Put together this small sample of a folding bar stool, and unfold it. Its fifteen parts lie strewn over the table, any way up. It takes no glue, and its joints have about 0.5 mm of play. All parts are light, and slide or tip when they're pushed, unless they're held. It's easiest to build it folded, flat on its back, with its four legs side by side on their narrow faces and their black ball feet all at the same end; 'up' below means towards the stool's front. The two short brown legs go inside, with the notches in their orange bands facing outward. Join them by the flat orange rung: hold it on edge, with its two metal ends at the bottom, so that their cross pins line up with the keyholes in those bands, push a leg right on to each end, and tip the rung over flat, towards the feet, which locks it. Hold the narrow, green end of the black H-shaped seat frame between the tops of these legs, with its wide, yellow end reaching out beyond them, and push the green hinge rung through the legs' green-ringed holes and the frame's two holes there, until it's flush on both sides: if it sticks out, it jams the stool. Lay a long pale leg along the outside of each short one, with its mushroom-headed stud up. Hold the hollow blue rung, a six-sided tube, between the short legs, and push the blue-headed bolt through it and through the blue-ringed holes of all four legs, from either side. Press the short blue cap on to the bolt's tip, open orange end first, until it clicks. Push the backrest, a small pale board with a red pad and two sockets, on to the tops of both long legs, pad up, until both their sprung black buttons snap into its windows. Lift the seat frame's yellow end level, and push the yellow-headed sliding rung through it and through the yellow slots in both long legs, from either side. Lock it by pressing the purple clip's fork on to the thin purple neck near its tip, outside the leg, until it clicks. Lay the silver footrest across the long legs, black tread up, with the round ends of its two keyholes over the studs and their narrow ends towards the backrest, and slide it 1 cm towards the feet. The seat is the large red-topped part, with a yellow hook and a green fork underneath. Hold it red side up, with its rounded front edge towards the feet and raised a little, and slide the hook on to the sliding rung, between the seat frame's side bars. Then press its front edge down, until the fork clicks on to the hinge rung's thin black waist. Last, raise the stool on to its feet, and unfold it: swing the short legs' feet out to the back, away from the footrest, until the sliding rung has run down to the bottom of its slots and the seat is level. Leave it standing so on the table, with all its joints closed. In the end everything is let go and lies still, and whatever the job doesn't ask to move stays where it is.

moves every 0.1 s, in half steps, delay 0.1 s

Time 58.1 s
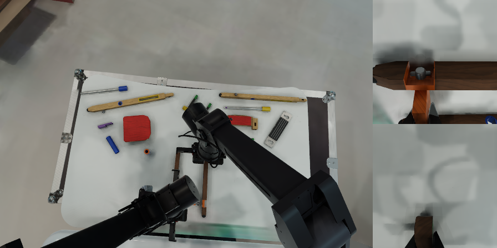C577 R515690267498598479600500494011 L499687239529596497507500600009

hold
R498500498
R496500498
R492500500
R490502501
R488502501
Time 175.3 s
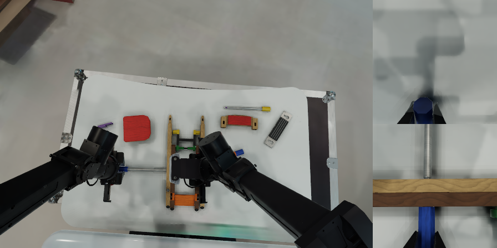C577 R498689261443582501501500600014 L454690262516599500503500600015

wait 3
L502500500
L502500500
L506500500
L508500500
L510500499
L508500500
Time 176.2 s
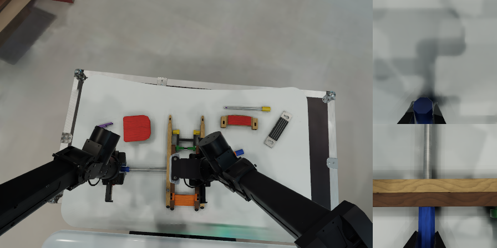C577 R498689261443582501501500600014 L455690262516599500503500600015

L508500500502500498490
L510500501
L510500499
L510500499
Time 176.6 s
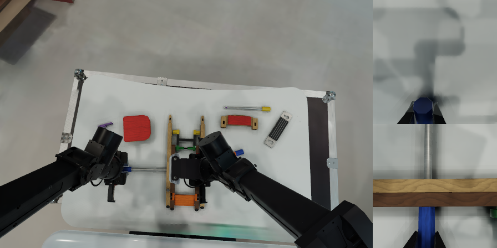C577 R498689261443582501501500600014 L456690262517599500503499600015

L510500499
L512500501
L512500501
L512500501
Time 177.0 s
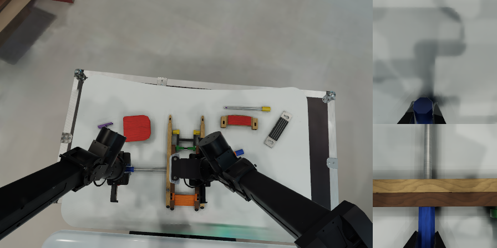C577 R498689261443582501501500600014 L458690262517599500503499600015

L512500501
L514500501
L512498499
L512498499
